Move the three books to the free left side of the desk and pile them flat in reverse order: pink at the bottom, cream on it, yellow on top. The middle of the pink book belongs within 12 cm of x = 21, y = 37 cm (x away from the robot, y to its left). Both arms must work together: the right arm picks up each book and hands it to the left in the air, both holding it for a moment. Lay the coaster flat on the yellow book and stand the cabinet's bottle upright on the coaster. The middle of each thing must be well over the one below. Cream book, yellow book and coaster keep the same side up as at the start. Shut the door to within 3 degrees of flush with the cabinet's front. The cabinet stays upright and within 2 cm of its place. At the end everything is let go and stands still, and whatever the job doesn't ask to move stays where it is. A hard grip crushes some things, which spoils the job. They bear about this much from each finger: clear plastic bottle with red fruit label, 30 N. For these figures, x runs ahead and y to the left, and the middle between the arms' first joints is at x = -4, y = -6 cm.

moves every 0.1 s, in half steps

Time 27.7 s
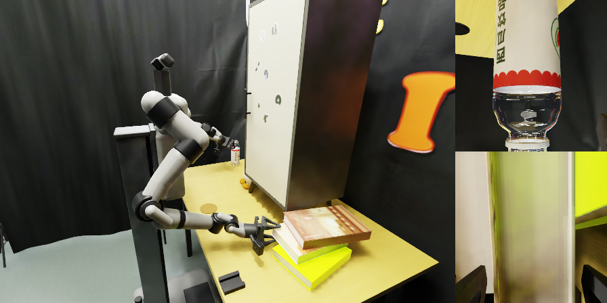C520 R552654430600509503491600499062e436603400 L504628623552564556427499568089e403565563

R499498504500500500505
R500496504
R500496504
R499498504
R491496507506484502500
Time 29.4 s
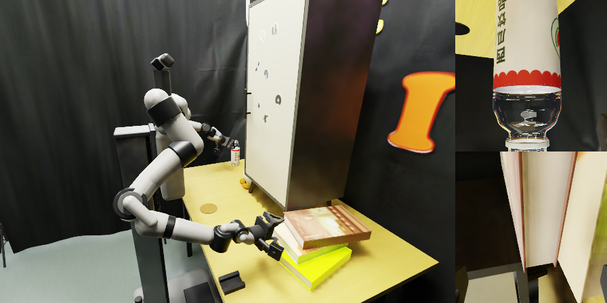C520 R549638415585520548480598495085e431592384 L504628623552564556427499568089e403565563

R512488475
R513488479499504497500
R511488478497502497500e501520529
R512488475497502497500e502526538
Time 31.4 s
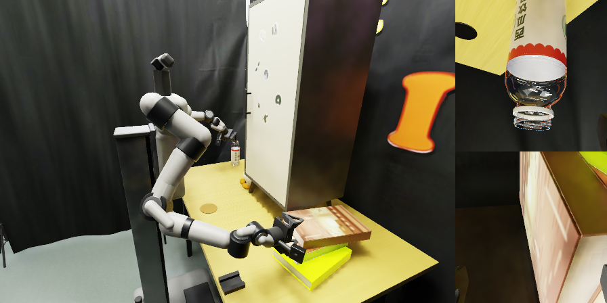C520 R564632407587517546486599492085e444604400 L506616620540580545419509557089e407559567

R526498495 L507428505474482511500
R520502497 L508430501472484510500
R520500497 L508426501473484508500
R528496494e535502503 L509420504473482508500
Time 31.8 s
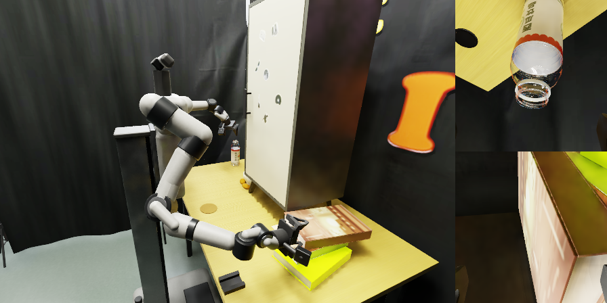C520 R567633405587517546485599492085e447604400 L506606619529590532412512546089e413550570

R532494491e540502503 L513420501473482508500
R536492486 L516414502474484507500
R534492486 L519416495472484506500
R535494484 L520422493472484506500
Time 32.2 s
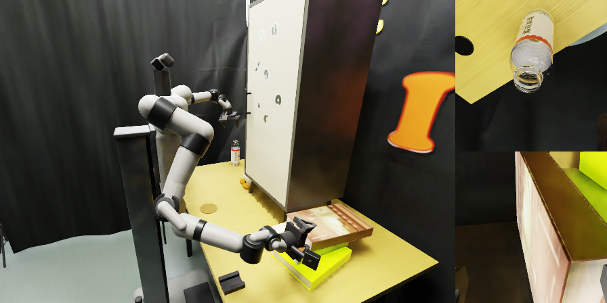C520 R573634402587518546484598492085e455604399 L506590619516598513405511529089e423541572

R534492486 L519424490472484506500
R536490486 L516452493482492501500
R536490486e544492498 L512480496494500498500e516470498
R535490488e544492498 L507504494e505470498
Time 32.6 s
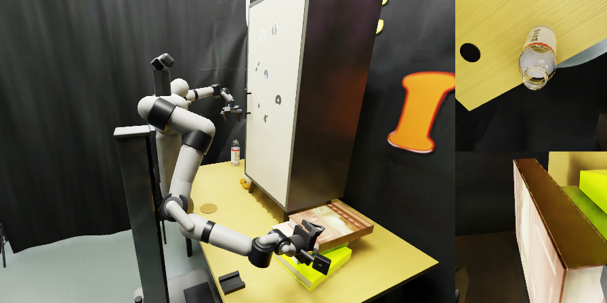C520 R579634399587519546483598491085e462602397 L508583617513599503403512523089e430536571

R536488486
R534490486 L501490509
R536490486 L501488509
R514494486496484505478 Le503478497
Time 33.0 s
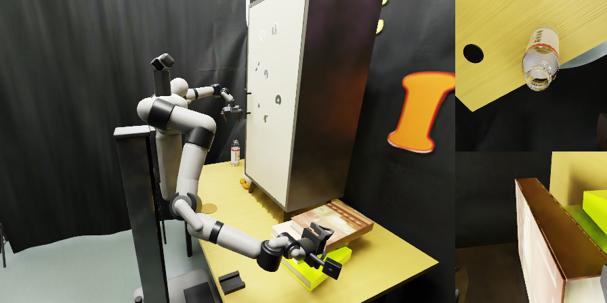C520 R584635396586519547483598491079e469599395 L509582617514599503404513523089e430534571

R491498485490472513478 L497506501e503474497
R483508483488472513489 L501496503
R488518487491476511500 L503490503
R491518496495484507500
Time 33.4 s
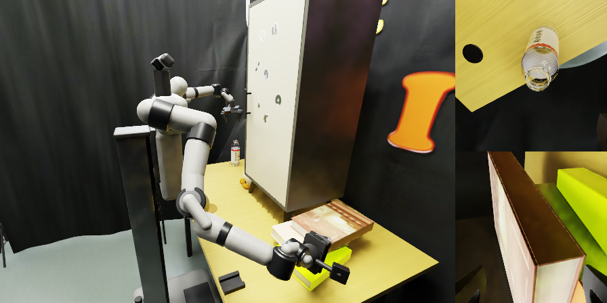C520 R581639393574530560476595482062e475592387 L509582617514599504404513523089e430532571

R497512497497494501500 L498506499
R500514500 L498504499
R500518504 Le503480497
R502514501 Le503480497
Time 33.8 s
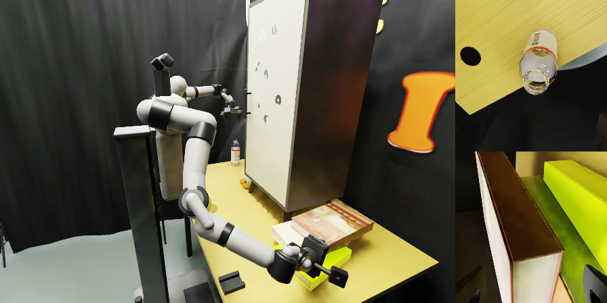C520 R580642394572531562475595481062e477591386 L508584617513599503404512523089e430530571

R505508498 L501494503
R505508498 L501494503
R505510498 L499504497
R504508500 L499504497
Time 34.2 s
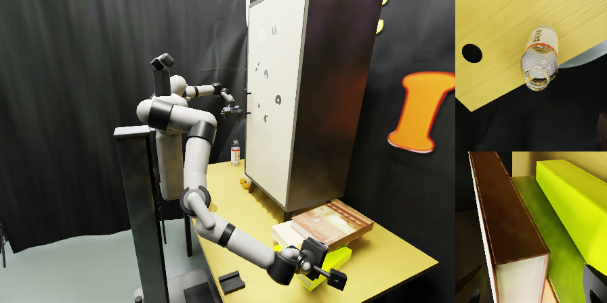C520 R580645394572531562476595481062e478591386 L509582617514599504404513524089e431530571

R505500498 L498504499
R506496496
R506496496
R504496495
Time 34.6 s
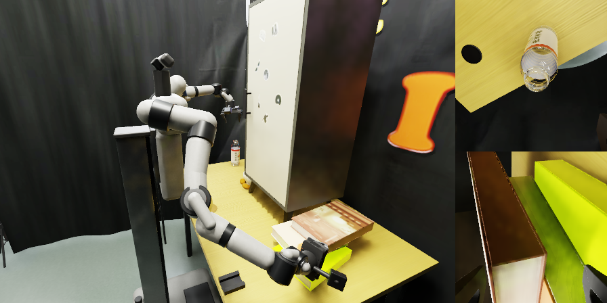C520 R580645394572531562476595481062e478590386 L509582617514599503404513523089e431529570

R503496497
R506496496
R503496497
hold
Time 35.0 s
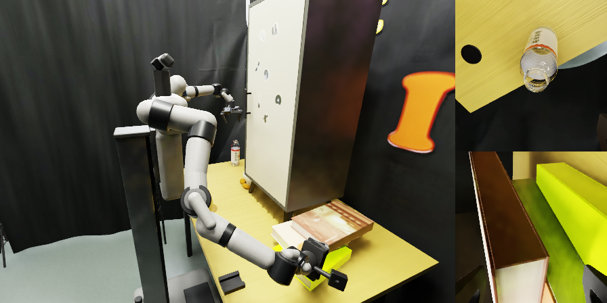C520 R581645394573531561476595481062e479590386 L509583617514599503404512523089e430529570

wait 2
R509494515500492500500 L490504472486490503500
R520488530500486500500 L480506442474482505500
R519484523500490500500 L485500457481488503500
R520484519501494498500 L482500458481488505500
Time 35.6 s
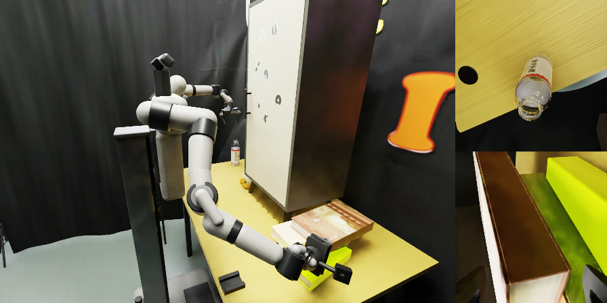C520 R584643398570531565478595479062e483588386 L506584609512599492402513513089e426526570

R519498523 L476506441471482508500
R511504520 L483504457481488505500
R519496518 L485500457481488503500
R523504524 L480502438472482506500
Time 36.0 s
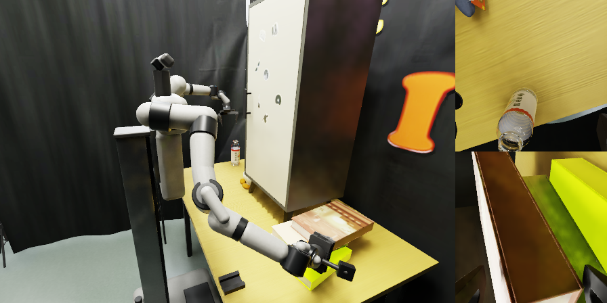C520 R587644400569532566477595478062e486586387 L502585600510597477400510500089e422522569

R515504521 L484504455479488504500
R508496512503500499460 L485502457480488503500
R501498503501500498460 L483502439473482504500
R499500502500500500460 L486504454481488505500
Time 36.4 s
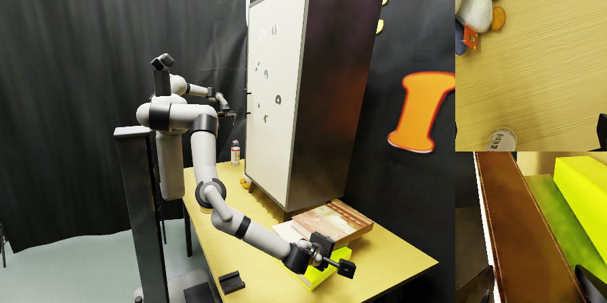C520 R589644402569531566478595479051e488586388 L498587590509592463401505489089e417518568

R499502502500500500460 L488502454479488504500
R500502500500500500460 L483498439471480503500
L486502455480488503500
R491486494508500490490 L485502457481488505500
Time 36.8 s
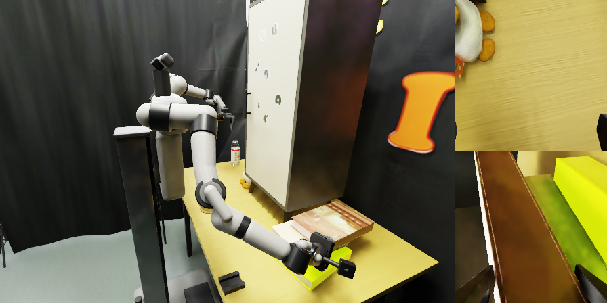C520 R589643402569529566479596480049e488586388 L495587581511586450402500480089e414516566

R486472488517500483490 L484500438472482506500
R485484490511498489460 L486502454479488504500
R482484486511498489460 L487502456480486503500
R480470479516498483460 L484500438471480503500
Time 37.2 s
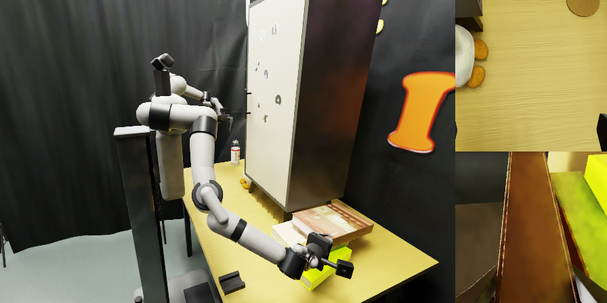C520 R586639402571514569490599490041e485587387 L492587571515577438405494469089e411513565

R482478480511500489460 L483504452479488504500
R490470481512500487490 L489502463483490504500
R496460483513500484490 L492500456479486504500
R498454484516500483490 L485502451476486506500
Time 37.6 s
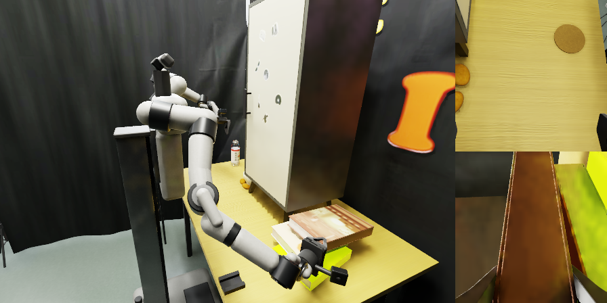C520 R581640398572507569494600496041e483587385 L489588562518569430408486463089e409511563

R506456490512500486490 L492500471486492503500
R517452496512500487490 L496500479490494503500
R522450500510500487490 L495500474488492502500
R523448501510500487490 L494502472487492501500
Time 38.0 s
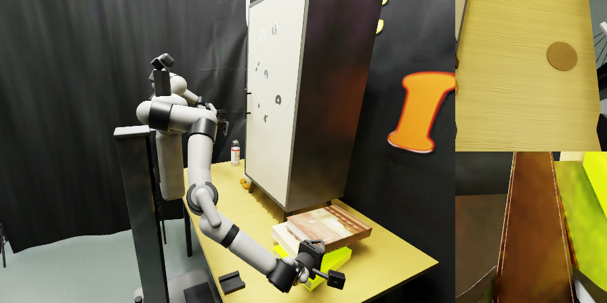C520 R580641397572506569495600497041e482587385 L487589558520565426410483460089e407510562

R523448503509500489490 L494500476488494502500
R523448501509500489490 L497498480490494503500
R523450503509500489490 L497500480491496501500
R519460501506502490490 L497500481491496501500
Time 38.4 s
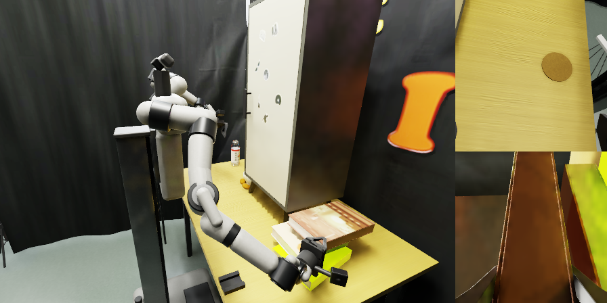C520 R582636397572502569498600499041e483586385 L486589555522561424412479457089e406509561

R513476501505500493490 L497500481490494503500
R502494501 L500498483493496501500
R496508500 L500498489
R494510500 L500498494
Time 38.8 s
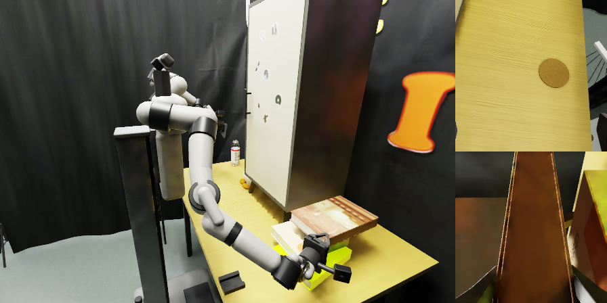C520 R583634397572499569501600501041e484586385 L486589553523559423413478457089e406509561

R497506501 L500498494
L502498494
L502498494
L502500494
